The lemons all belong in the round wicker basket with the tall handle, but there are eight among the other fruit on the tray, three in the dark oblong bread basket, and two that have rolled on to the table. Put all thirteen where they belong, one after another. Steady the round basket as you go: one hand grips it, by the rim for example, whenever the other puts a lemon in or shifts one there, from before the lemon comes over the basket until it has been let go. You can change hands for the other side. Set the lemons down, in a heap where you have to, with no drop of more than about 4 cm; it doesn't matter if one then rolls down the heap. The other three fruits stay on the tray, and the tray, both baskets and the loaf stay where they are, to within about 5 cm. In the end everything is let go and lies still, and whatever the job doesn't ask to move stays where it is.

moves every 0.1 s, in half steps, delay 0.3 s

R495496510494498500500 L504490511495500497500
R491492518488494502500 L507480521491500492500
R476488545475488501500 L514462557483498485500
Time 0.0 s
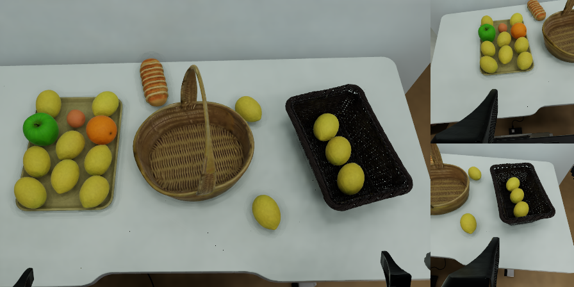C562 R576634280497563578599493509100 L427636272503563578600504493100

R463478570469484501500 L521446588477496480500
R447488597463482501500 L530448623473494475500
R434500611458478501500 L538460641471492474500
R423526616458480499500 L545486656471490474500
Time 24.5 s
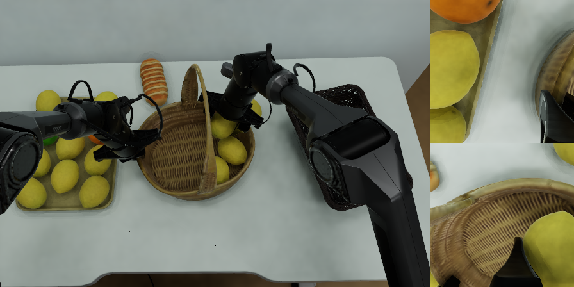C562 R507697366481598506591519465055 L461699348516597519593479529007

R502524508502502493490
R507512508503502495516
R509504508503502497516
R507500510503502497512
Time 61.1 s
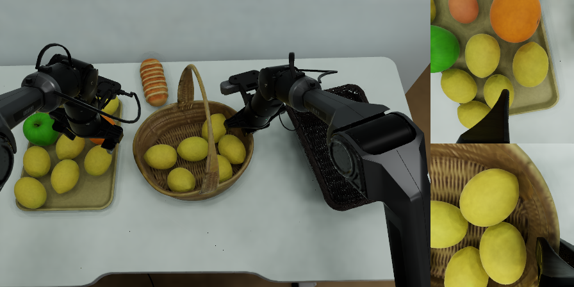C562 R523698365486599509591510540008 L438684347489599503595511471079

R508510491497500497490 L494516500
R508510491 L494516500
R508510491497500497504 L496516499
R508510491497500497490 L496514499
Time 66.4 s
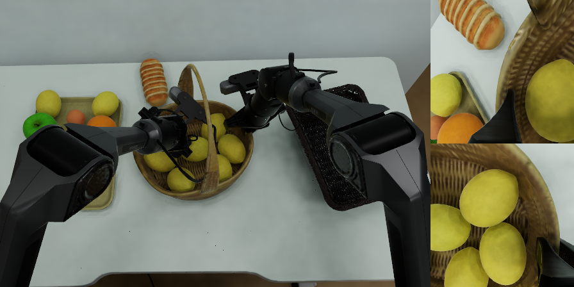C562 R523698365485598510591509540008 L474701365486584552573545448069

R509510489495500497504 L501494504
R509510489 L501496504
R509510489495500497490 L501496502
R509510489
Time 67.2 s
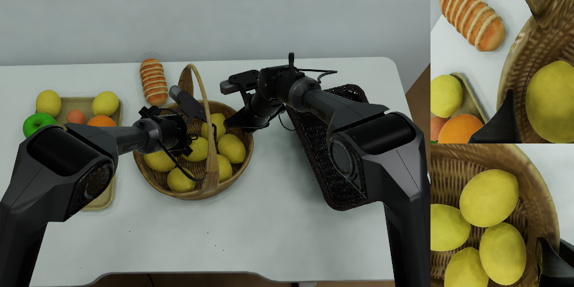C562 R523698365485598510591509540008 L474700366486584553573545449070

R509510489495500497504 L494438475498498501500
R509510489 L464428459492496496500
R508510487495500497490 L441422445487494492500
R509510489 L409432432479490488500
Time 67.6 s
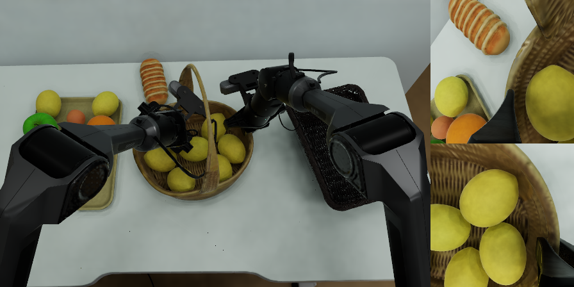C562 R523698365485598510591509540008 L474694366487583554574544450070

R509510489495500497504 L385448427476486484500
R509510489 L374464420470482484500
R509510489495500497490 L375474418467480483500
R509510489 L377482415464474486500
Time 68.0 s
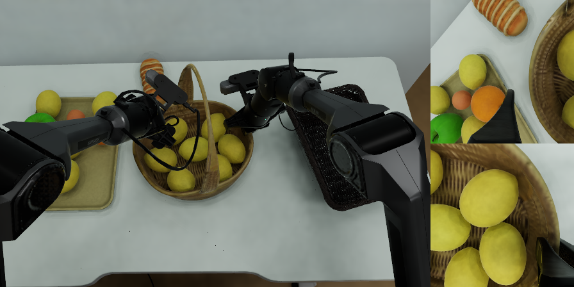C562 R523698366485598510591509540008 L457680357488589545581535453070

R509510489495500497504 L373488410458470488500
R509510489 L378504413456466493500
R509510489495500497490 L386516417456464493500
R509510489 L416546439463470497500
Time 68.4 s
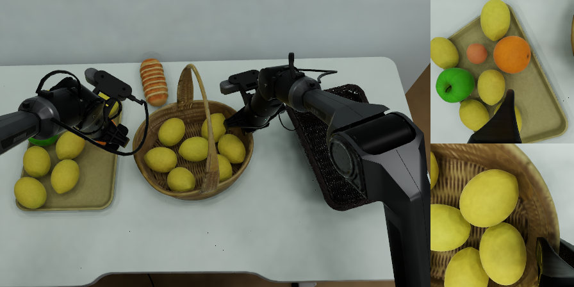C562 R523698366485598510591509540008 L438675348490595531589522461070

R509510489495500497504 L443570457472476498500
R509510489 L476578478480488498500
R509510489495500497490 L493570490489494499500
R509510489 L504544499
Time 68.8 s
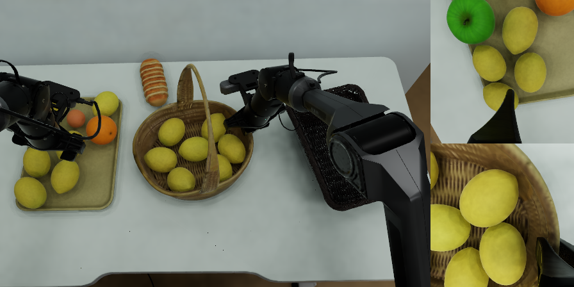C562 R523698366485598510591509540008 L419681338488599507596514477070

R509510489495500497504 L508524500
R509510489 L507512496
R508510487495500497490 L507510496
R509510489 L506510494
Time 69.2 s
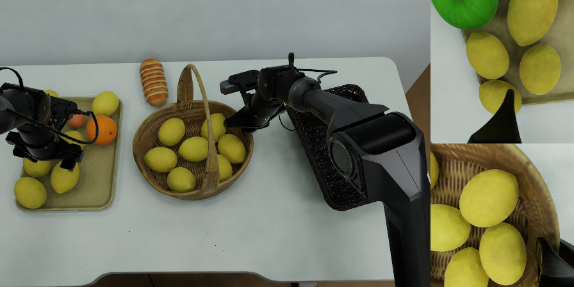C562 R523698366485598510591509540008 L419687338488599504597513479070

R509510489495500497504 L506510494
R509510489 L506508494
R509510489495500497490 L506506494
R509510489 L505506494
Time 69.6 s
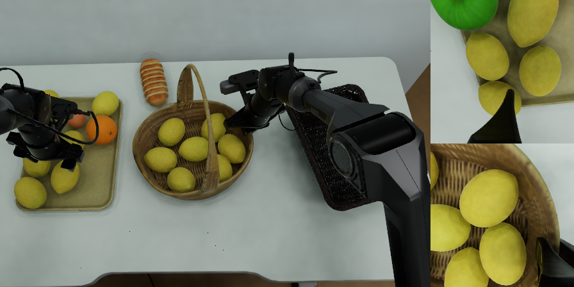C562 R523698366485598510591509540008 L419688338488599505597513479070

R509510489495500497504 L503504495
R509510489
R508510487495500497490
R508510487
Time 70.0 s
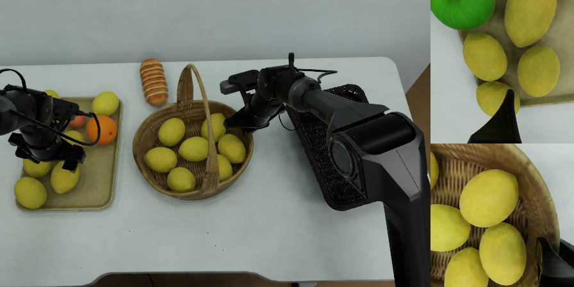C562 R523698366485598510591509540008 L419688337488599504597512479070

R509510489495500497504
R509510489 L501516502
R508510487495500497490 L499532503
R508510487 L497558505
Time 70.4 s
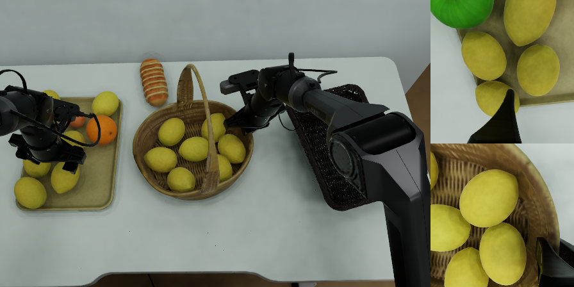C562 R523698366485598510591509540008 L419689337488599504597512478070

R509510489495500497504 L495578506
R511510488 L494578506
R508510487495500497490 L492568507
R508510487 L492548507
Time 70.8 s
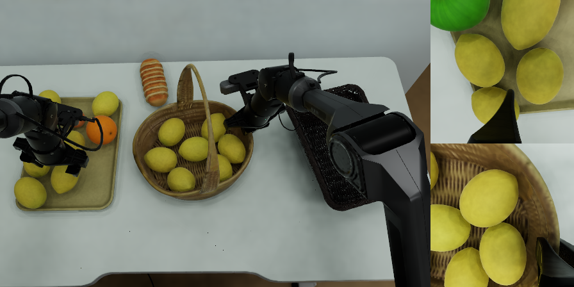C562 R523698366485598510591509540008 L420698337488599503597512478070

R509510489495500497504 L491534505
R509510489 L492518507502498499470
R508510487495500497490 L492508507502498499470
R510510486 L493502504502498499482
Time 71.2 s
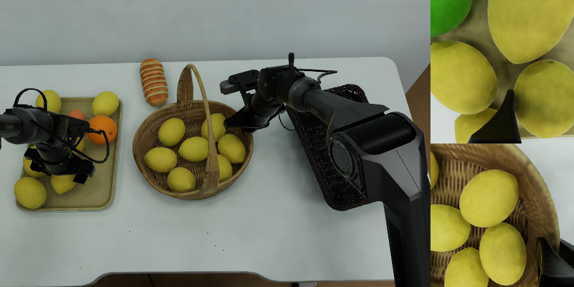C562 R523698366485598510591509540008 L420706337488599503597512477070

R508510487495500497504 L493500504502498499486
R508510487 L494500506502498499486
R510510486495500497490 L493500504502498499487
R510510486 L493500504
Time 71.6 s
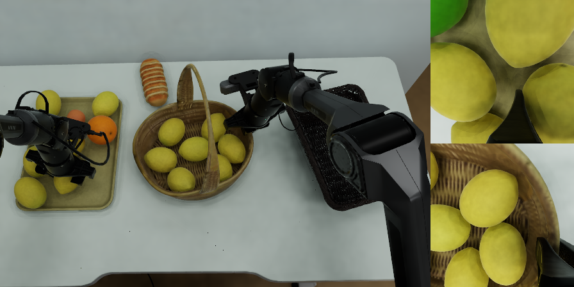C562 R523698366485598510591509540008 L420707337488599503597512477054

R511510488495500497504 L493500504
R511510488 L495500504
R510510486495500497490 L495500504
R508510487 L497484503
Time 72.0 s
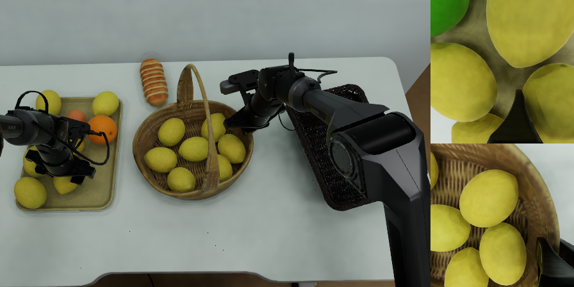C562 R523698366485598510591509540008 L419707337488599503597512477054

R510510486495500497504 L496468501
R508510487 L510432499500504500490
R508510487495500497490 L529398497497510499490
R510510486 L569390493493520498490
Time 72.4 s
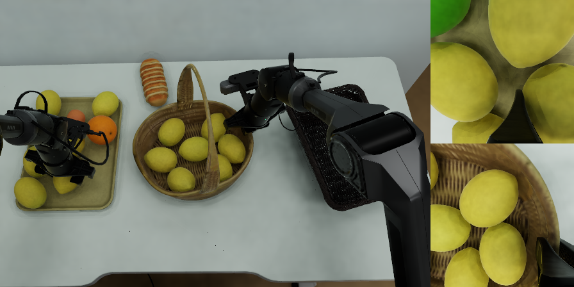C562 R523698366485598510591509540008 L419707338488599504597512478054

R510510486495500497504 L609394493488532495490
R510510486 L642412497487540493490
R510510486495500497490 L656424497487542493490
R508510487 L665440496489544493490
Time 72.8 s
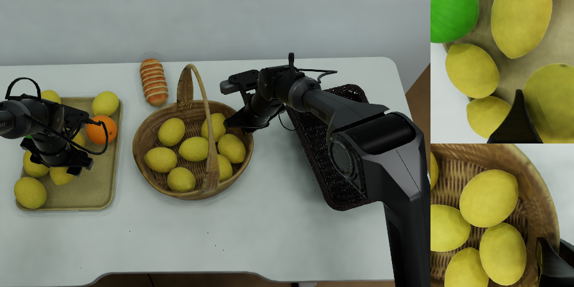C562 R523698366485598510591509540008 L429691339489599503593511466054

R510510486495500497504 L666448496491544490490
R510510486 L661468493491546490490
R510510486495500497490 L656488489491546490490
R510510486 L622520487491538492490
